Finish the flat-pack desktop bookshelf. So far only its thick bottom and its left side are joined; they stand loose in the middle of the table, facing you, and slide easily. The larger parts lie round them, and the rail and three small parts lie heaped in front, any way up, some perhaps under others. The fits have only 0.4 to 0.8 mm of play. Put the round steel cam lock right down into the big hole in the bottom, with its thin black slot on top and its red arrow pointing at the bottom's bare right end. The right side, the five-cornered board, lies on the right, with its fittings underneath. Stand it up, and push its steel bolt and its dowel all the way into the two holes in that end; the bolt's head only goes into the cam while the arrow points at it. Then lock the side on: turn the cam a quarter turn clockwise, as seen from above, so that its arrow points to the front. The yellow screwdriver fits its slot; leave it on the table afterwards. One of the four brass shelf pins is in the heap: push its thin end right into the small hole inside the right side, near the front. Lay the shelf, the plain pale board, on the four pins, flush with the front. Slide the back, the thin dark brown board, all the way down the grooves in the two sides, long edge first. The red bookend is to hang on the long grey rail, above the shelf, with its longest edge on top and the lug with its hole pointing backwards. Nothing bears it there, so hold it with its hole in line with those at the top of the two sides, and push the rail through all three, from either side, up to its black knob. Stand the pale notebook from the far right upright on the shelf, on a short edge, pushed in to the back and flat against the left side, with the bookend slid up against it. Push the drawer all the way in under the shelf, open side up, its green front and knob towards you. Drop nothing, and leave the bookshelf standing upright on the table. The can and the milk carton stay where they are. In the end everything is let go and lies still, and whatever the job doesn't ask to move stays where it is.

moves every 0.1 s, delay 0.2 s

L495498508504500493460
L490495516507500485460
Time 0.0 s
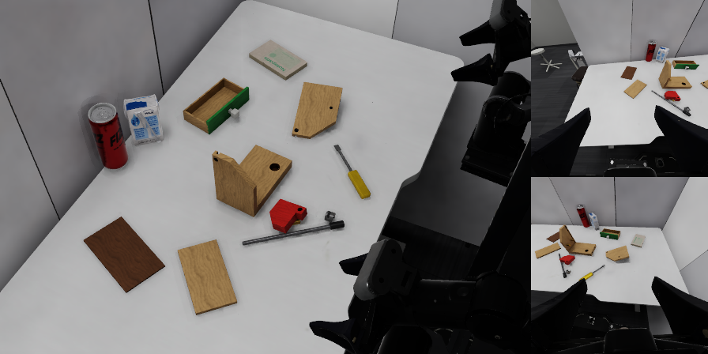C551 R590698483419552527533503594100 L520693355421550535544506590100

L485493524509500480460
L484490529511499479460
L483493534511498478466
L483496537510497478484
L484500541508497478500
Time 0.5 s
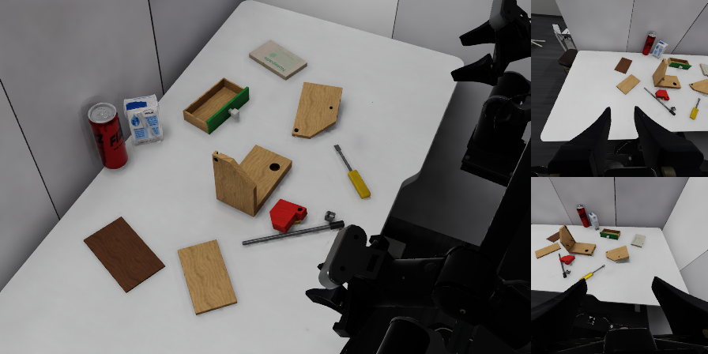C551 R590698483419552527533503594100 L514693364438569539540485590021

L485502544507496478500
L489500531504495485500
L489503529502494487500
L490507533501495486500
L491508532501496487500
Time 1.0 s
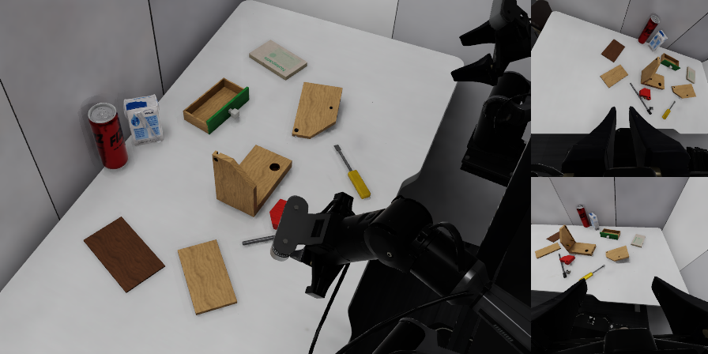C551 R590698483419552527533503594100 L510696378458581541529470591020

L493511534500495488500
L496514538500495487500
L497515539499494486500
L498518538498493487500
L501520538497493488500
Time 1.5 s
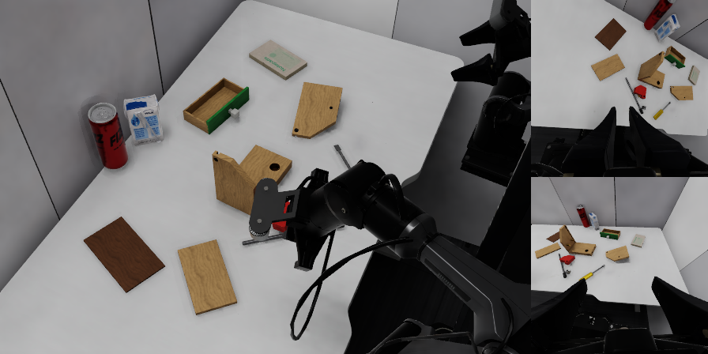C551 R590698483419552527533503594100 L508702390471589536517468593020

L503523539497493488500
L502515528499495492500
L503516526498495493500
L506520529497495492500
L509526533495494490500
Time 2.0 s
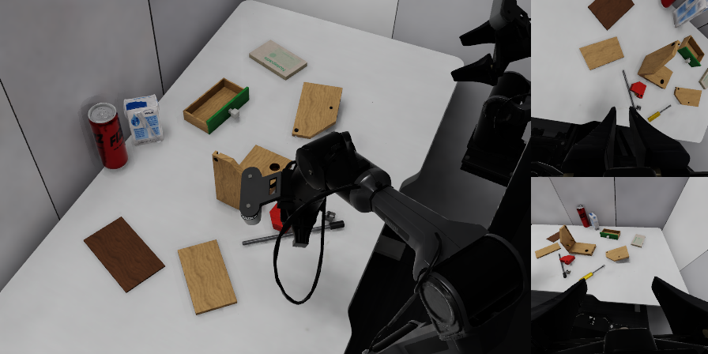C551 R590698483419552527533503594100 L509711402483595528505473596020

L507519526497495493500
L509520524497495494500
L512524526496494493500
L515530529495493492500
L511522522497495494500
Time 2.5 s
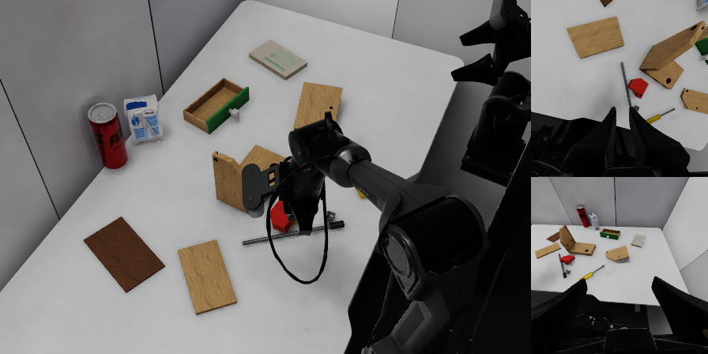C551 R590698483419552527533503594100 L512722411491598519495481598020

L513522520496495495500
L515526521495494495500
L518530522494493495500
L514524517496495496500
L512520514497496497500
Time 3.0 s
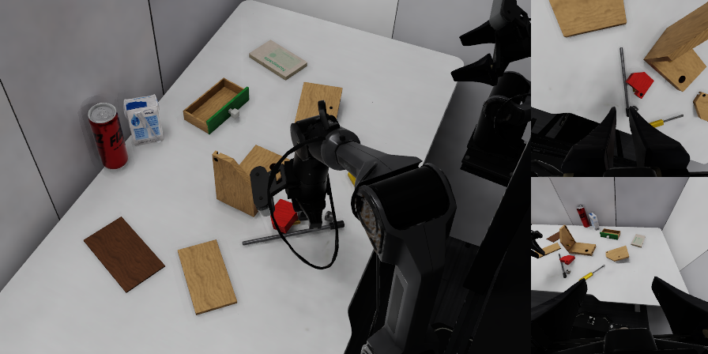C551 R590698483419552527533503594100 L517734419498600509486490599020

L511517512497496498500
L512516511497496498500
L511514509497497498500
L509512508498498498500
L507510508
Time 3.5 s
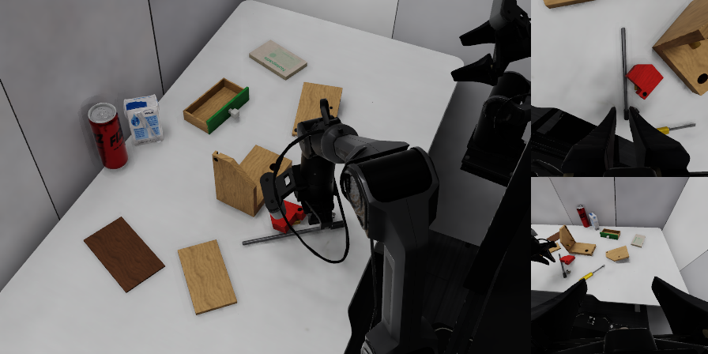C551 R590698483419552527533503594100 L522742422500600503481497598020

L507508507499498499500
L507508507
L507507507499498499500
L507508507499498499500
L505505506
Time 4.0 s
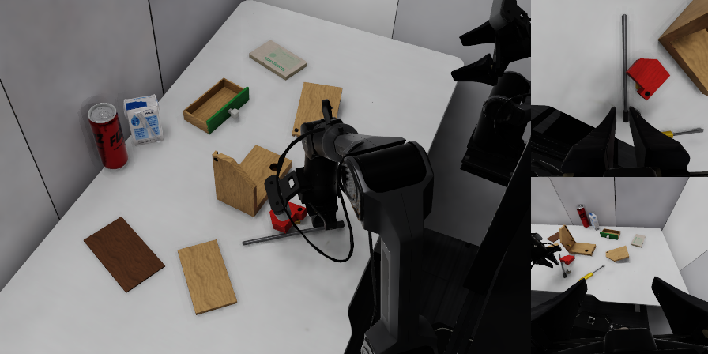C551 R590698483419552527533503594100 L523745423501600501479500598020

L504503504
L503501504
L503500504
L503500504
L503500504
L502500503
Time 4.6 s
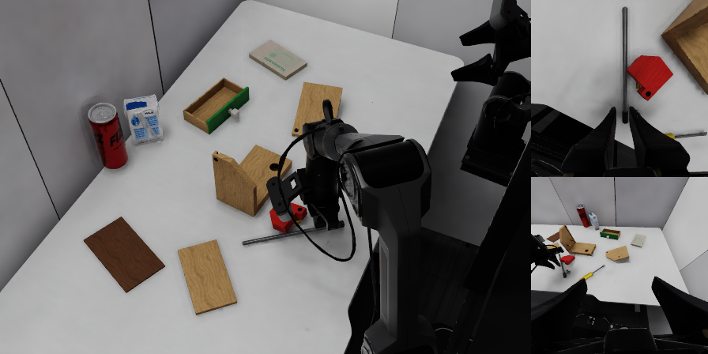C551 R590698483419552527533503594100 L524746424501600500478500598020

L502501501
hold
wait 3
L499507501
L499514501
L499516501500501500500
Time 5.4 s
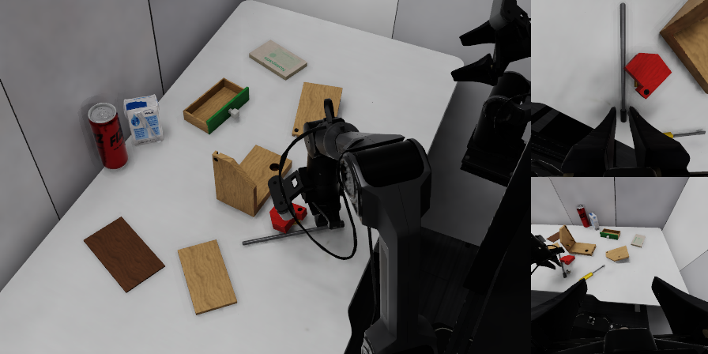C551 R590698483419552527533503594100 L525748425502600501478500598020

L499515499
L499513498
L499511497
L499510497
L499507496
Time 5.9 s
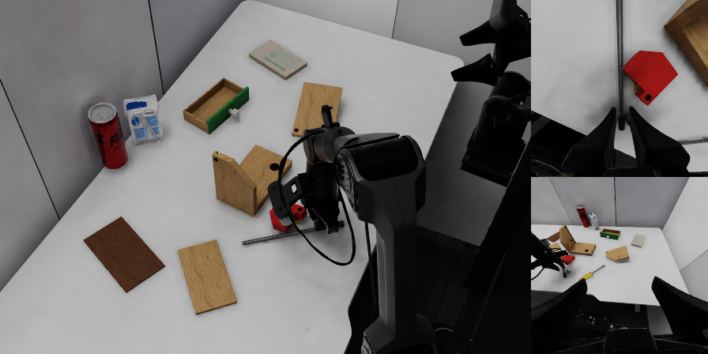C551 R590698483419552527533503594100 L525752426502600501478499598020

L499508496
L499509496
L499508496
L499505496
L499503497
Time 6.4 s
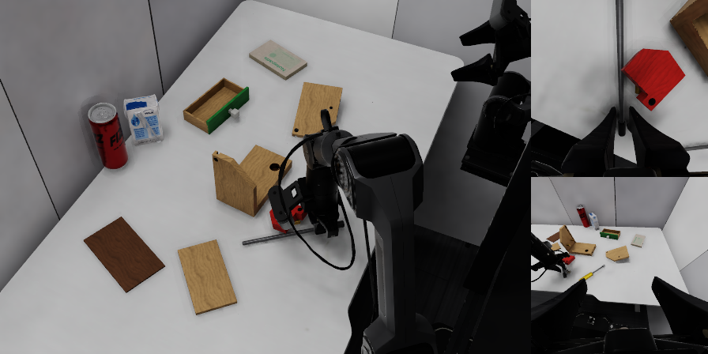C551 R590698483419552527533503594100 L525755426502600501478499598020

L499502496
L499502496
L499501497
L499500498
hold
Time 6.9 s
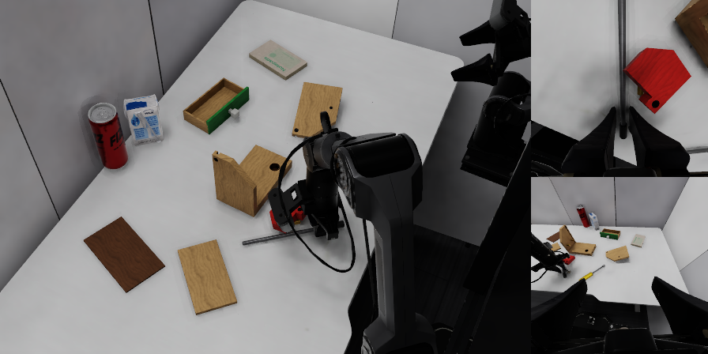C551 R590698483419552527533503594100 L525756425502600501478500598020

hold
hold
hold
L500500500500500500480
L500500500500500500480
L500500500500500500493
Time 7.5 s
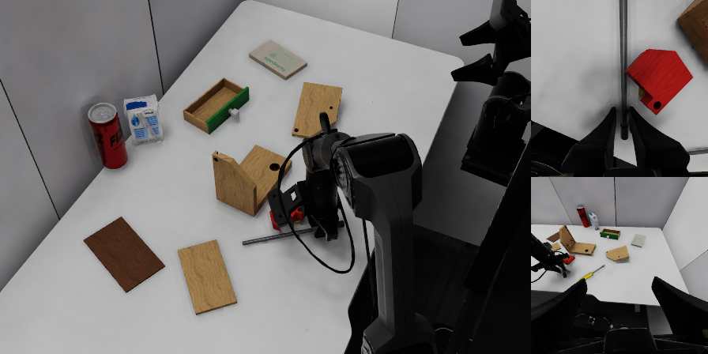C551 R590698483419552527533503594100 L525756425502600500479500598007

L500500500500500500494
L500500500500500500494
L500500500
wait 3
L500491500
L500482500
L499479493500494500494
L497478485500489500494
L496487479500483500494
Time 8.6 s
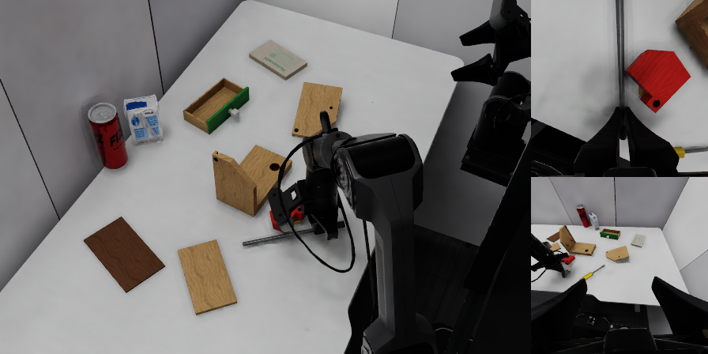C551 R590698483419552527533503594100 L524753425502600501478500598007

L497496475499482500494
L498500479499484500494
L498504488501489500494
L497505495502492501494
L497506498502494501494
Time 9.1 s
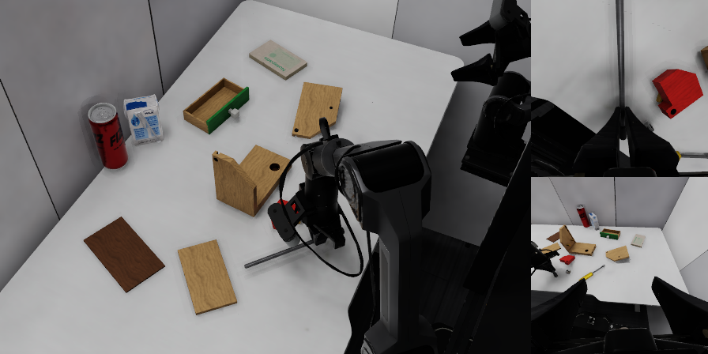C551 R590698483419552527533503594100 L524752415502600498458502591007

L498505499502495500494
L498506499501497500494
L499507500
L500509501
L501508501
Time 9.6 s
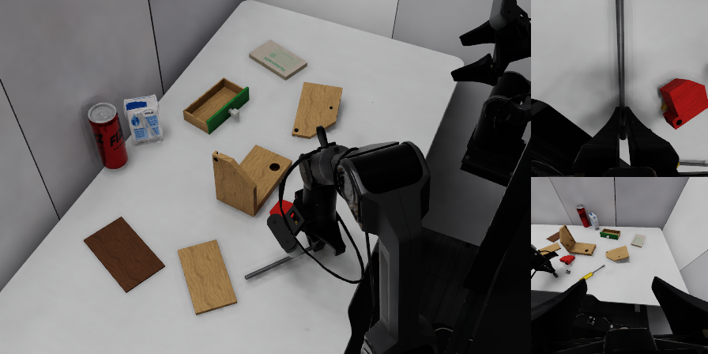C551 R590698483419552527533503594100 L523754414502600500455501589007

L501505500
L501503500
hold
hold
L501501500500499500515
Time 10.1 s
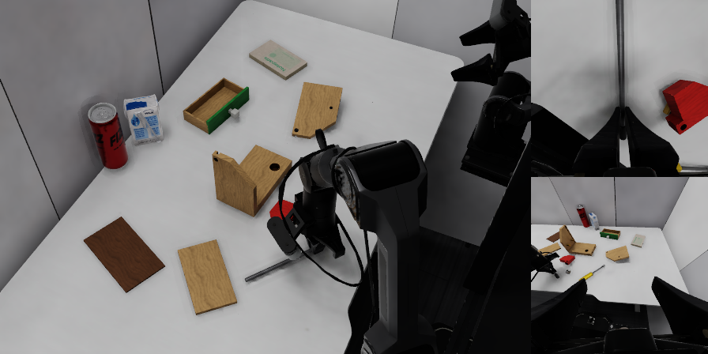C551 R590698483419552527533503594100 L523756414502600500454501589007

L501501500500499500516
L500501500500500500511
hold
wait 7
R492496498502494495500 L501487500500500500540
R484493496503488491500 L501474500500500500540
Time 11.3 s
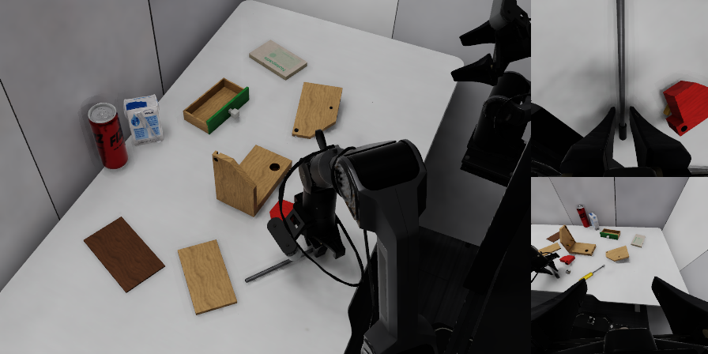C551 R590698483419552527533503594100 L523756414502600500454500589021

R476490495504482488500 L495468496501506502540
R471487495504480489500 L490467492501512503521
R467487496504479491500 L485472491500518505508
R465488497504479492500 L482476490500522506500
R462491499503479492500 L482478494500524507500
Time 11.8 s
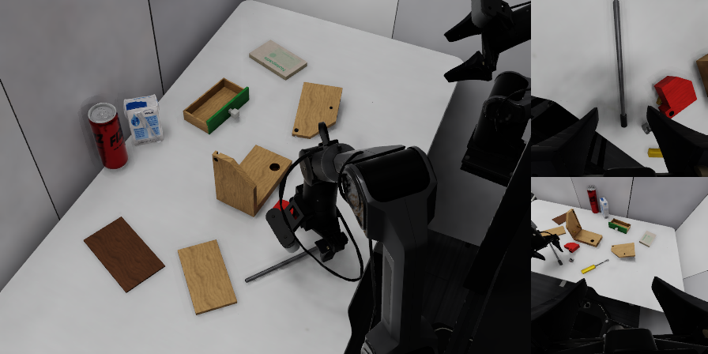C551 R582696482425565513512494599100 L521747413500600502462499592076

R459493501502480492500 L484479499500525508500
R456497502501479494500 L488481506500525508500
R455499503501478495500 L489482512501525508500
R468499502500485498500 L493486511501518506500
R468502504500486499500 L495488514501517505500
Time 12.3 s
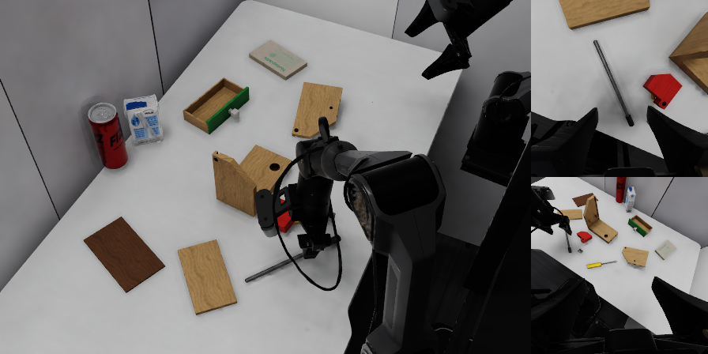C551 R566695481435576492480492598100 L517742413493600503495497600076

R464506505499486498500 L495489517501517506500
R466506505500487499500 L496491517500516505500
R465509506499487500500 L496495517500516505500
R463513506498486500500 L496498517499517505500
R462515506498485500500 L496499518500517506500
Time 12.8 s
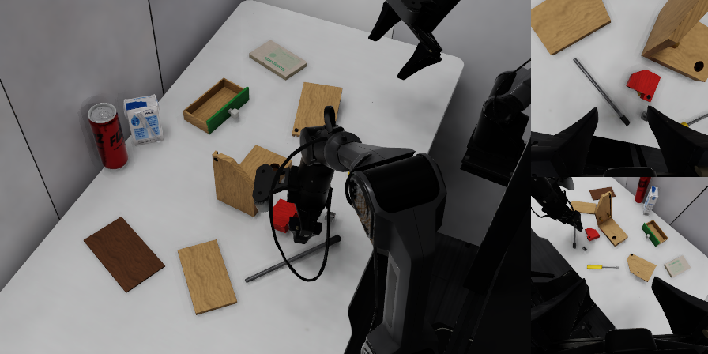C551 R554699483442579479460494591100 L516739419489599507516495599076

R462519507498487500500 L495500518500517506500
R463521507498488501500 L494501518500517506500
R465521506498489501500 L493501519501516506500
R474514504499492502500 L494499516502512505500
R479513503499493502500 L494499513502511504500
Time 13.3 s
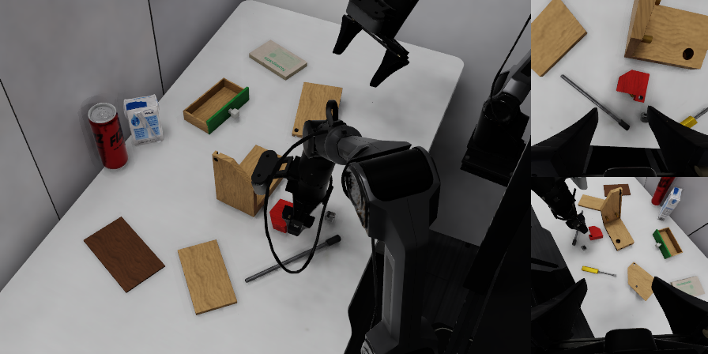C551 R539708485450580466442499581100 L515741425486599507537499593076

R482512502498494502500 L493499511502510504500
R483512502498495501500 L493499510502509504500
R485510502498496501500 L493499509502507503500
R488508502498497501500 L493498508502506503500
R489507501498498501500 L493498507501505503500
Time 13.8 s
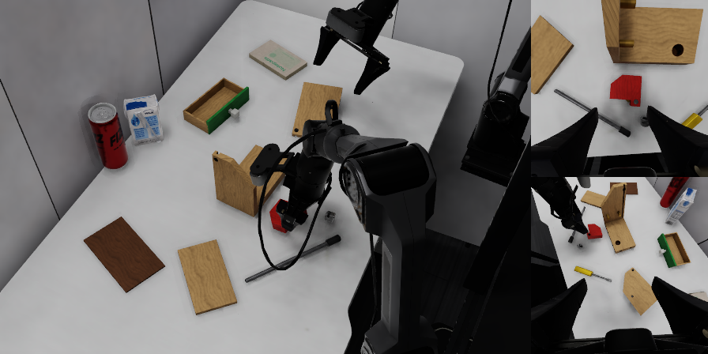C551 R533715486454579460435500576100 L514743427484598510548499588076

R490506501499498502500 L493498507502505503500
R490505502499498502500 L493497507502505503500
R491504501 L493497507502504503500
R491504501498499501500 L493498506501504503500
R493502501 L494498505501503502500
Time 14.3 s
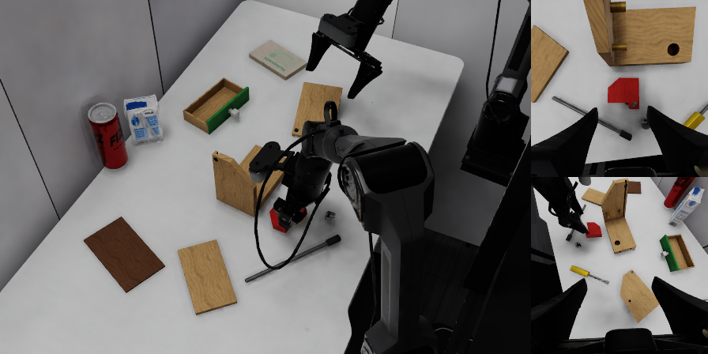C551 R531718486455579458431500573100 L513744428483598511553500585076

R494500501 L494497505501502502500
R496499501 L495495505
R496499501 L495495505
R496499500 L495495505
R497498500 L495495505
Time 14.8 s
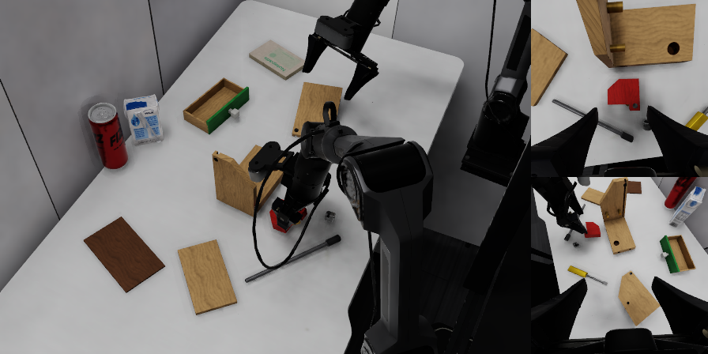C551 R529719487455578457431500572100 L513744429483598511555500584076

R497499500 L496496503
R498499500 L497498501
hold
hold
hold
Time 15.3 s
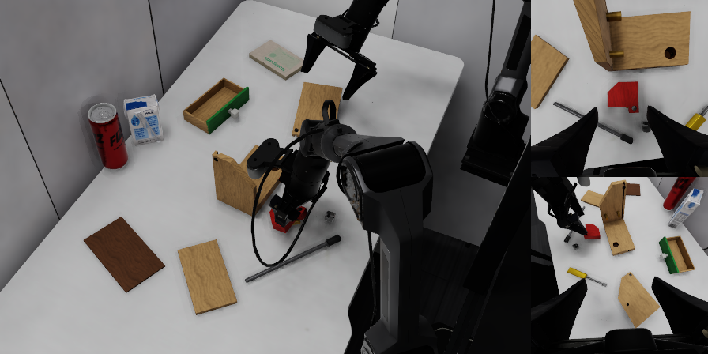C551 R528718487454578457432500573100 L512743430482598512555500583076

hold
L499507502501500500500
L498514504502500500500
L498517504
L498518501
L499517499
L499515498
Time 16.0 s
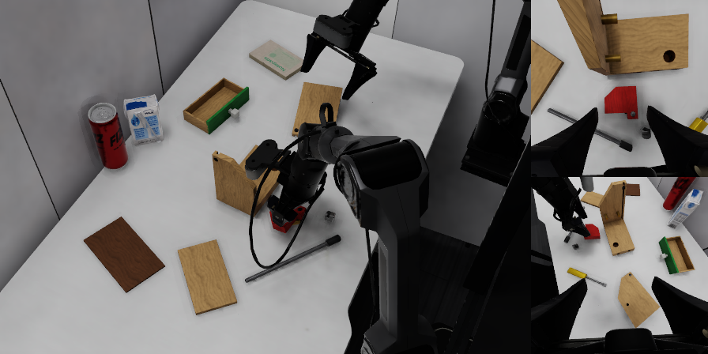C551 R528718487454578457432500573100 L510747432481597514556499583076

L500514498
L500510497
L500510497
L500511497
L500512497
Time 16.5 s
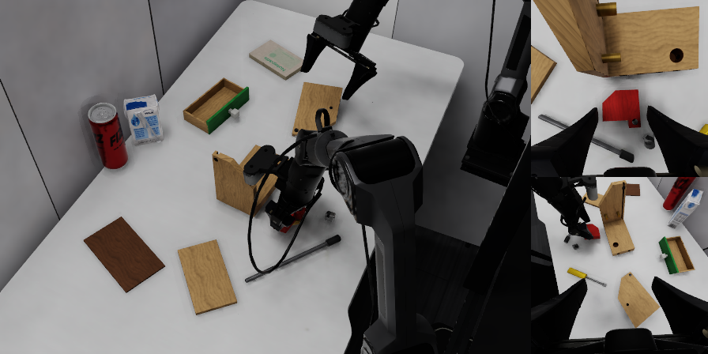C551 R528718487454578457432500573100 L510750432481597515556498583076

L501509497
L502506496
L502505496
L502505496
L502504496
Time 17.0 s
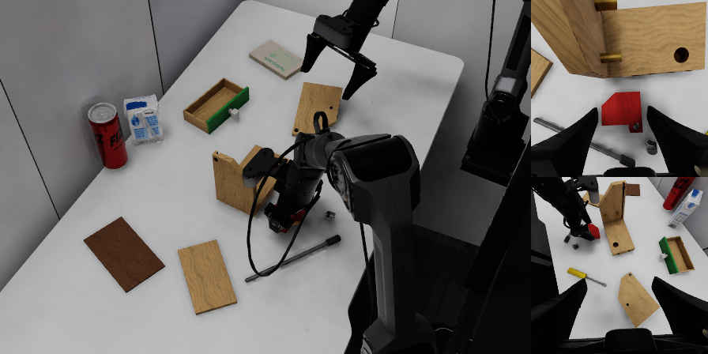C551 R528718487454578457432500573100 L509752432481597515556498583076

L501503497
L501502498
hold
hold
hold
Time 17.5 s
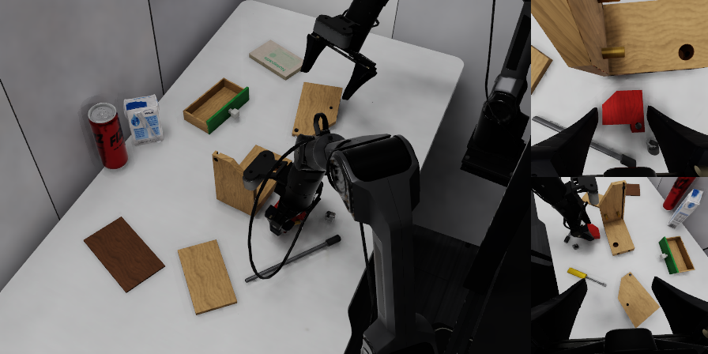C551 R528718487454578457432500573100 L510753431482597514556499583076

hold
L500500500500500501492
L500500501501500501492
L500500500500500500485
L501500501500500500485
L501499501500501500485
L501499501500500500487
L501500501500500500492
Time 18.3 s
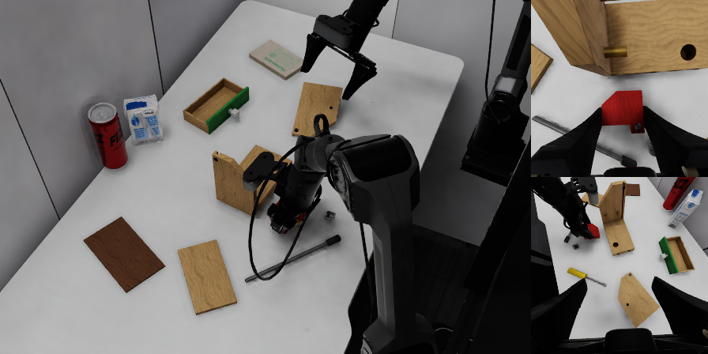C551 R528718487454578457432500573100 L509753431481597514555499583061

L501500501500500500492
L501500500500500500492
hold
L500500500
hold
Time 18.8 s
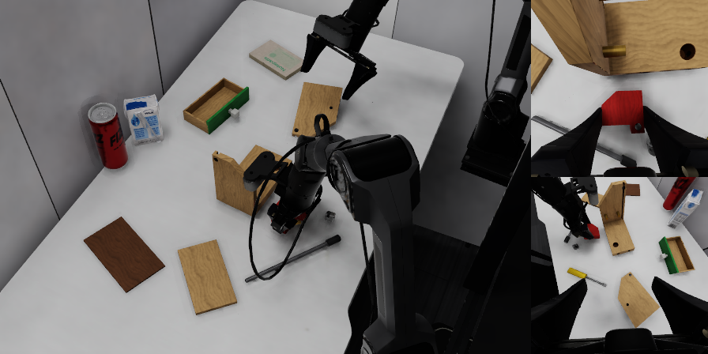C551 R528718487454578457432500573100 L510753431481597514556499583061

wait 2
L501489500
L502479499500501500490
L514475505501504500490
L527474511502506501490
L535477516502507501490
L539480514502507501490
L539481510502507501490
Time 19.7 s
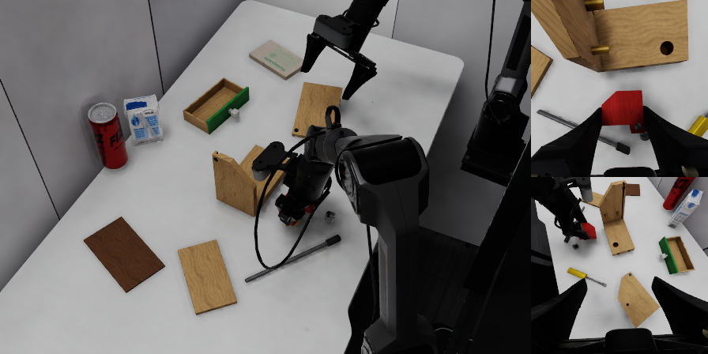C551 R528718487454578457432500573100 L517747434481597515561499579061

L540482508502507502490
L528485506501505502490
L528486504501504502490
L531487502500504503490
L538486501500505504490
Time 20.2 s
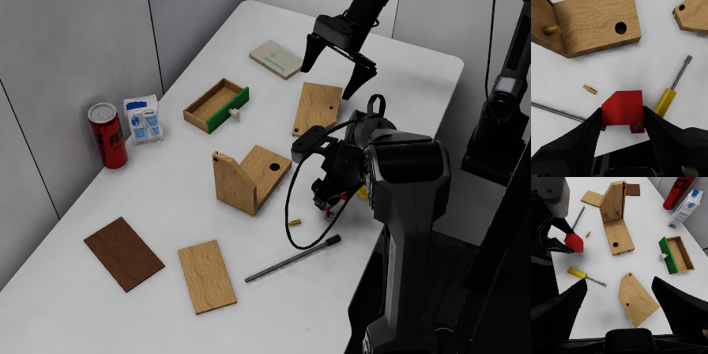C551 R528718487454578457432500573100 L534743437482597517568500573061

L529488501500504503490
L528491505501501504490
L530494510500499506490
L536497513500498507490
L524500509499498506490
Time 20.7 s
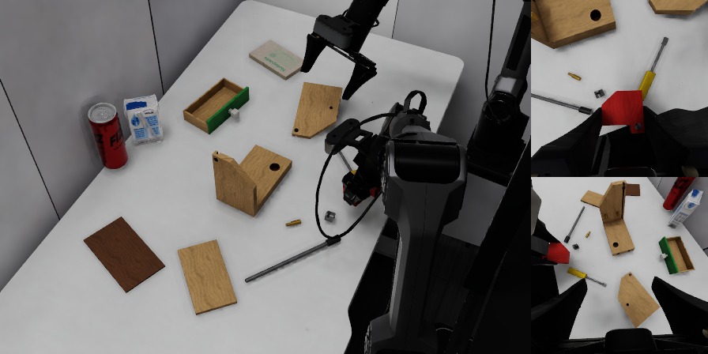C551 R528718487454578457432500573100 L547741439478596518571503570061

L516502517501496505490
L511505527503493505490
L512506535504492505490
L509504526503494504490
L506504527504494503490
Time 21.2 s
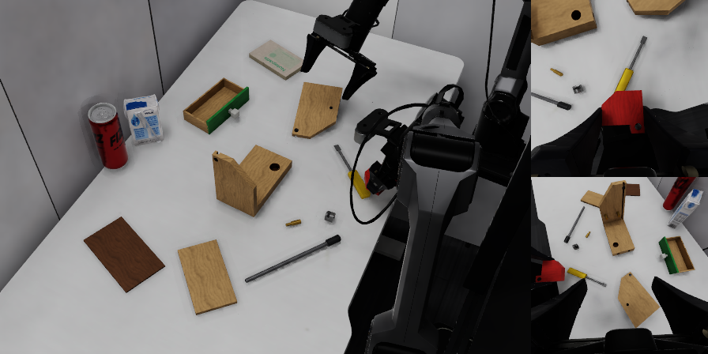C551 R528718487454578457432500573100 L557743449471594519567506574061

L505505532505493503490
L505506535506493503490
L504504528505495503490
L502506522504496502490
L500506518503496502490
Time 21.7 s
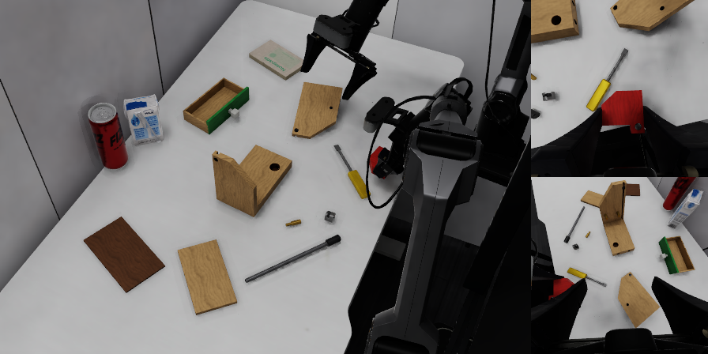C551 R528718487454578457432500573100 L561747462467592523560502580061

L499507516503496501490
L498505513503497501490
L498503511502497501490
L497501509502498501490
L496502505
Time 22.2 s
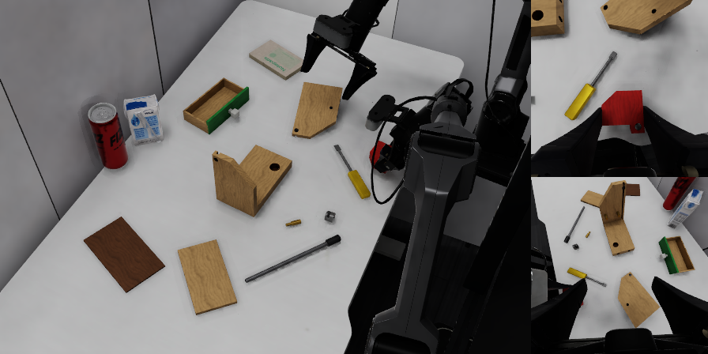C551 R528718487454578457432500573100 L562751468466591525557499582061

L495503502
L496504502
L496506502
L496505502
L496502502
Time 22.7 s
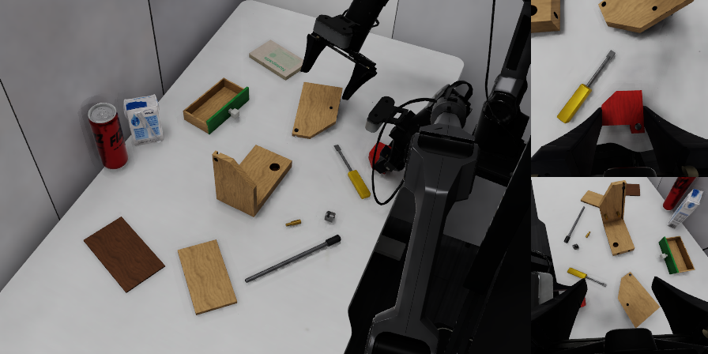C551 R528718487454578457432500573100 L562753468465590524556500583061

L496500501
L496499501
L496499501
L496499501
L497498501
